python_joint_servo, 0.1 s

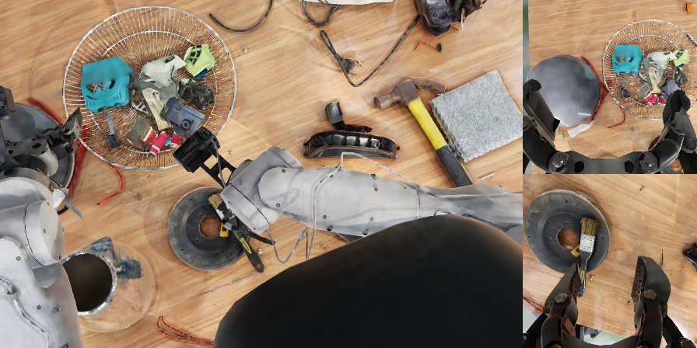R joints -51 -73 31 -97 -64 36 87, 378 -14 131, 26 11 -96, 40 -92 1, 58. L joints 69 -77 -84 -105 72 1 -60, 559 236 282, 80 -13 -58, -14 -99 3, 120. Camera 180 26 1110, 21 -9 -97, -39 -92 0
right.servo_j([-0.884, -1.279, 0.540, -1.695, -1.118, 0.636, 1.520])
right.gripper.move(0.058)
left.servo_j([1.211, -1.348, -1.474, -1.826, 1.261, 0.025, -1.056])
left.gripper.move(0.120)

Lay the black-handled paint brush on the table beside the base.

right.servo_j([-0.874, -1.338, 0.496, -1.631, -1.124, 0.651, 1.521])
